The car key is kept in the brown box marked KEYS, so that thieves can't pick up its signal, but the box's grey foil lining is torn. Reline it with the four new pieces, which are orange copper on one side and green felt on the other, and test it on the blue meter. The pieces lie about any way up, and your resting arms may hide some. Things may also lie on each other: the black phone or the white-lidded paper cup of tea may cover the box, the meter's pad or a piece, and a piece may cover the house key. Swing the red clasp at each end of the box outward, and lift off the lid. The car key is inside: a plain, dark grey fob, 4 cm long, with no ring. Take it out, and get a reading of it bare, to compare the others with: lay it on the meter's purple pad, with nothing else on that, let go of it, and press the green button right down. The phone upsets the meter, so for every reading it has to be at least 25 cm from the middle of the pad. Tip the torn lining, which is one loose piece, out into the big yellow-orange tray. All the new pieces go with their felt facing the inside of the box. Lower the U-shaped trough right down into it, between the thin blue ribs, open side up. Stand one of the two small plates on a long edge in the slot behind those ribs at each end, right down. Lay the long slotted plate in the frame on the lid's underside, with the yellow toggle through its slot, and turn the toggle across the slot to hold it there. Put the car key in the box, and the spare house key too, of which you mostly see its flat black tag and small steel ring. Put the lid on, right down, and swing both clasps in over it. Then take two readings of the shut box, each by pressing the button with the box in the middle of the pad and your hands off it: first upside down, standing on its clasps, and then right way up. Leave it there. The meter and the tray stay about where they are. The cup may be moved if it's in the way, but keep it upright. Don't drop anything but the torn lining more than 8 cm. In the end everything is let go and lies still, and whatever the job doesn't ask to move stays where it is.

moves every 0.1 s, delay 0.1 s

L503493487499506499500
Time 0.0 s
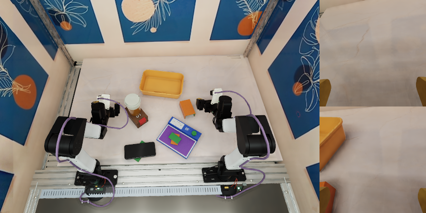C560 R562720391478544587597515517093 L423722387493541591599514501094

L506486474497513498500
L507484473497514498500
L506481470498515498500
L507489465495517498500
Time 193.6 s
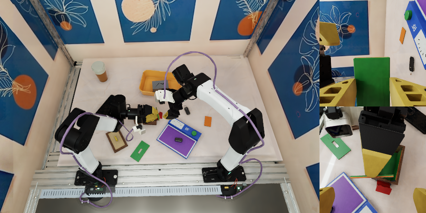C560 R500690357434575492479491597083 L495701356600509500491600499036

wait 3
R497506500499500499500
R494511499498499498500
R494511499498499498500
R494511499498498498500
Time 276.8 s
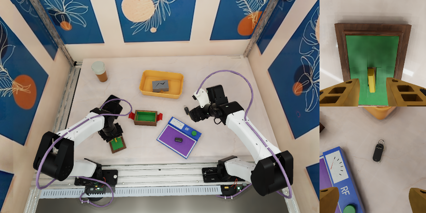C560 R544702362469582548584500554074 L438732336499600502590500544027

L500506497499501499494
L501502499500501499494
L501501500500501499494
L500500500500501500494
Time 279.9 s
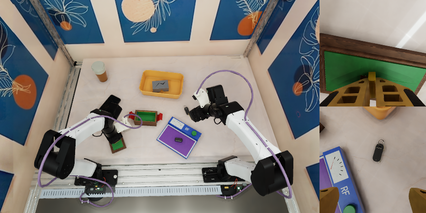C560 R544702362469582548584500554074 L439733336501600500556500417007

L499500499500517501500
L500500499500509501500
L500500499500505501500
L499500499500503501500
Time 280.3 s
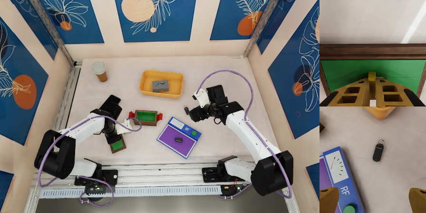C560 R544702362469582548584500554074 L438733336501600500541500409007

hold
hold
hold
L499500499500500501516
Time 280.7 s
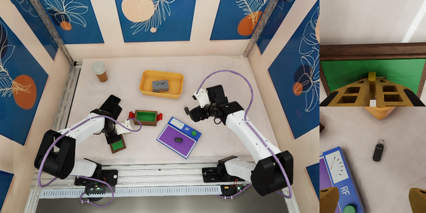C560 R544702362469582548584500554074 L438733336501600500540500408007

L499500499500500501516
L500499500500500500509
hold
hold
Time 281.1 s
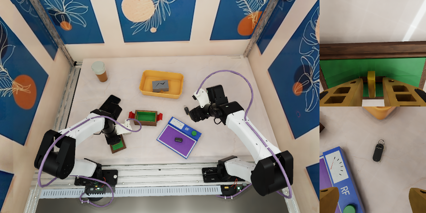C560 R544702362469582548584500554074 L438734336500600500539500408022

hold
L501484500500500500521
L500469500500500500521
L500457501500500500528
L501451501501500500518
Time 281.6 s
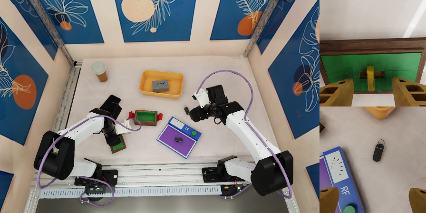C560 R544702362469582548584500554074 L438728336500600501539501408052

L499466496499500501509
L498482492497500501500
L497492491496500501500
L499493495
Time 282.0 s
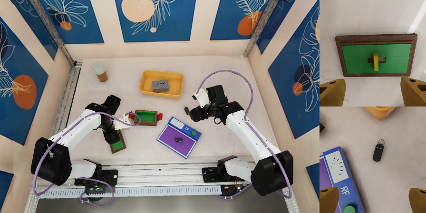C560 R544702362469582548584500554074 L438721336500600501539501408060

L500493498
L500493499
L500494501
L501495501
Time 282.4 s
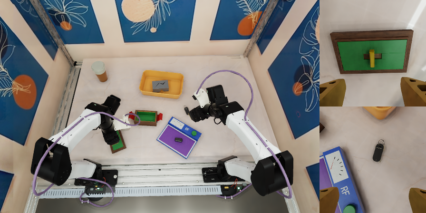C560 R544702362469582548584500554074 L438721335500600499539500408060

L501497501
hold
hold
hold
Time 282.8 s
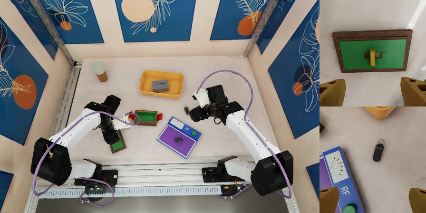C560 R544702362469582548584500554074 L438720335500600499539500408060

hold
R500510513495512499492 L501499501503485499500
R500520527490524497492 L501498502506471498500
R490536539484527494484 L500498500507463497506
R479542545482525493484 L499502499507461497506
R474544546488517495484 L498507496505460497507
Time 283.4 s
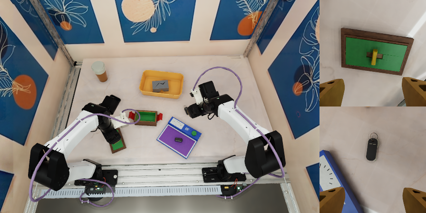C560 R543712369482591538592502539057 L439717336502600506558503419064

R474545545494510497489 L497510495505459497500
R486541525497506498494 L497510496506458497506
R494536510499504499500 L497509497506459498500
R497520503 L497509499507459498506
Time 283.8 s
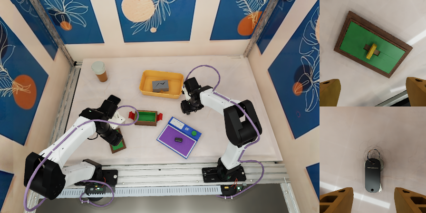C560 R537728379490596527595502530043 L438717332501600510583504445073

R499512500 L497509500507459498500
R499509499 L496510500508459497506
R499509498 L496509501508458497500
R500510497 L496509501508458498506
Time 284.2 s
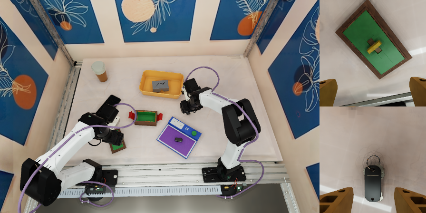C560 R536730380489595530596502529043 L437717330499599514597505478080

R500510496 L497509501509459498500
R500509496 L497510500508461498506
R500506497 L496510499508463498500
R500502499 L496509500507468499505
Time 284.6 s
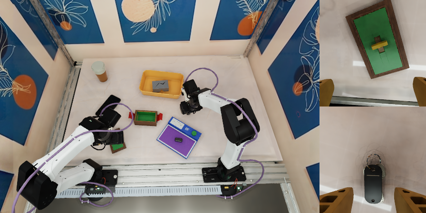C560 R536732379490595529596501528043 L437718328494598519599502517089

L496509500506472499500
L498509500505480500500
L499510499504488501500
L499509500503493501500
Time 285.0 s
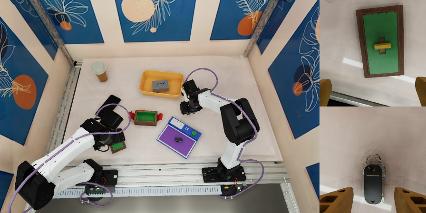C560 R536732379490595529596501528043 L438718327492597521594500534091

L497509502502494502500
L496508503502495502500
L496508503502496502500
L497508503502497502500
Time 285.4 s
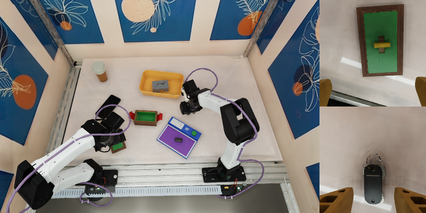C560 R536732379490595529596501528043 L438718327492597522593499537091

L497508503502497502500
L498507503501498502500
L499505503
L501503503
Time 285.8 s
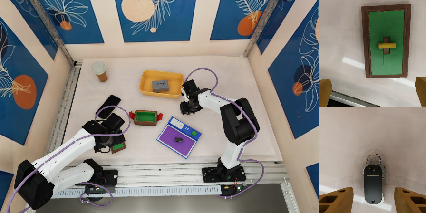C560 R536732379490595529596501528043 L437720327489597522592501539091

L501502502
hold
hold
hold
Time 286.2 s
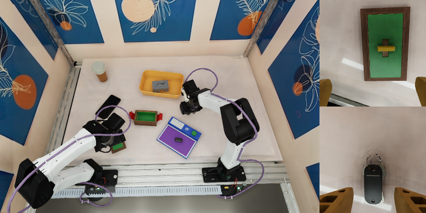C560 R536732379490595529596501528043 L437720327489597523592501539091

hold
R500505501497498499500
R499510504495497498500
R499511505496497498500
R498504507498497499500
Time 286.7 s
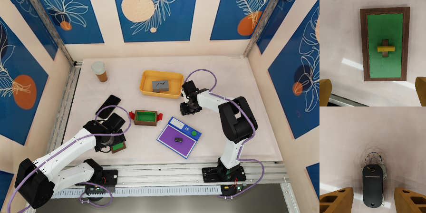C560 R536736379492596525596500528043 L437720327489597523592501539091

R498497506
R498498505
R499498505
R499498505
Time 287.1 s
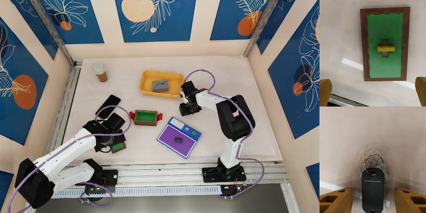C560 R536737379493597524596500529043 L437720327489597523592501539091

R499498505
R499498505
R499498505500499501495
R499498505500499501495
R498498503500499501492
R499498501500499501492
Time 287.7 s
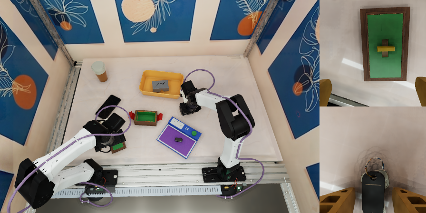C560 R536737380492597524595500531036 L437720327489597523592501539091

R499498500500500500492
R500499500500500500492
R499498500500500500492
R500499500500501500492
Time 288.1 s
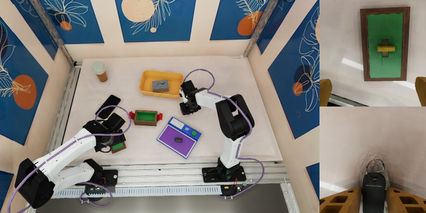C560 R536737380492597524595500531024 L437720327489597523592501539091

R500499500500500500492
R501499499500501500492
R501499499500501500495
R500499499500500500495
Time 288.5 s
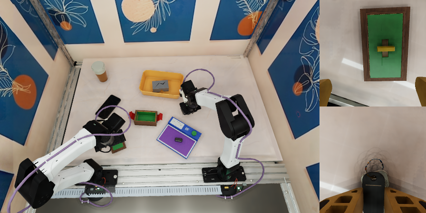C560 R536737380492597525595500531021 L437720327489597523592501539091

R501486495498500499506
R503473491496499499500
R492462490497492499500
R481457488498484499500
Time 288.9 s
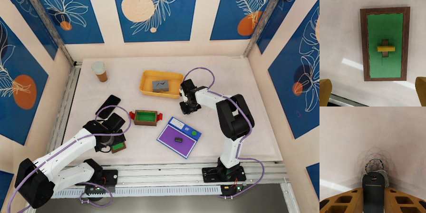C560 R536735380493597522595499532021 L437720327489597523592501539091

R471453486499478500500
R463453483499474501500
R460457481499472501500
R460461481499471501500
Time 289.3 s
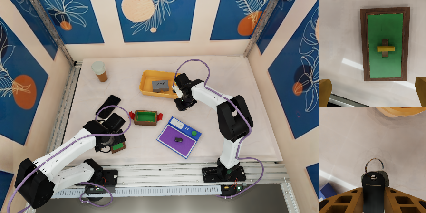C560 R526723379490597520587499550021 L437720327489597523592501539091

R459469480499470501500
R459478480499470501500
R460488480498470500500
R459496481497470499500
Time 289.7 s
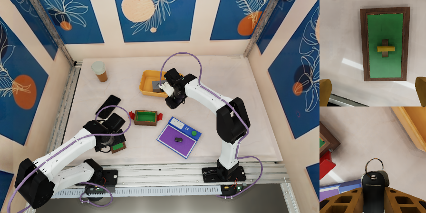C560 R512712376482596520569498572021 L437720327489597523592501539091

R458501482497469499500
R457501483497469500500
R457506483498472500500
R458511483498474500500
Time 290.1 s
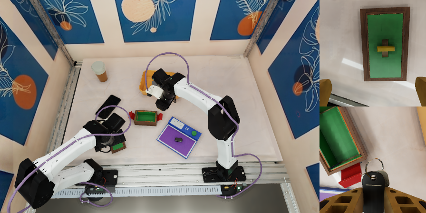C560 R498711373478597513545498589021 L437720327489597523592501539091

R458518482498474500500
R458523482497472500500
R466527485498476501500
R473529487498480501500
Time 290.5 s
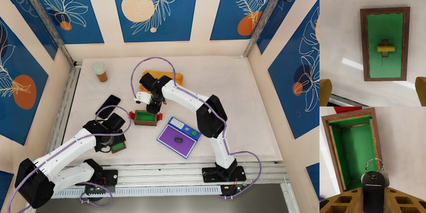C560 R485717370476597507521498598021 L437720327489597523592501539091

R484520491498487502500
R488511495499492503500
R490504498500495504500
R491502498500497504500
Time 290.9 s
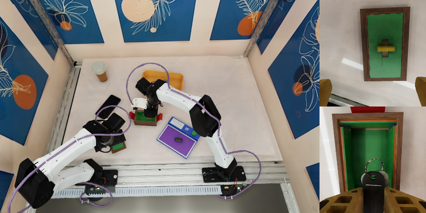C560 R482723367478597502509500600021 L437720327489597523592501539091

R492502498500497503500
R492502498500498503500
R494502497500498502500
R495503497
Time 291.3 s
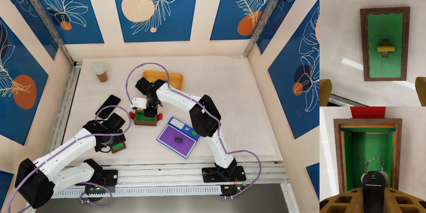C560 R481722368475597502508500600021 L437720327489597523592501539091

R498503497
R500504498
R502504498
R503504499
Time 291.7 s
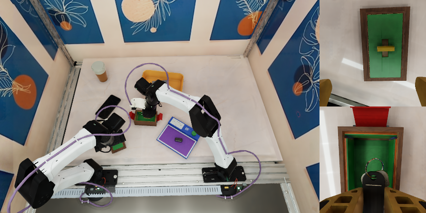C560 R480722367474597502507499600021 L437720327489597523592501539091

R503503499
R501502499
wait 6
R502505499
R503508499
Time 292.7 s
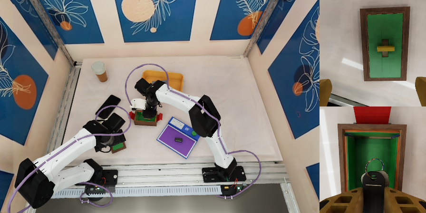C560 R480723367475597502507500600021 L437720327489597523592501539091

R503510499
R501506501
R500504503
R498502504
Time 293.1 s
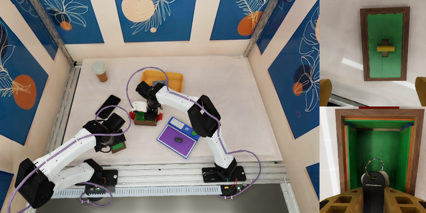C560 R482728365477597500507502600021 L437720327489597523592501539091

R498502504502500503500
R497500505502500503500
R499499503
R500498502
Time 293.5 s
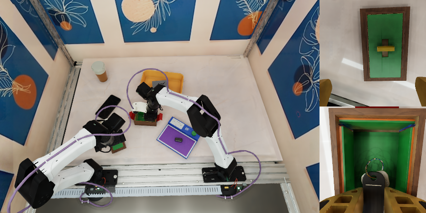C560 R481729366475597501507501600021 L437720327489597523592501539091

R501498501
R501498501
R501498501500500500514
R501498501500500500506
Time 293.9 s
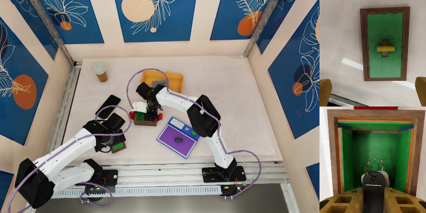C560 R481729366475597501507500600022 L437720327489597523592501539091

R502499500
R500500500
R500500500
hold
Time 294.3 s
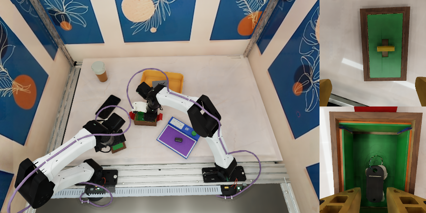C560 R481729366474597502507500600027 L437720327489597523592501539091

hold
R500500500500500500495
R500500500500500500495
R500500500500500500492
R500500500500500500492
R500500500500500500494
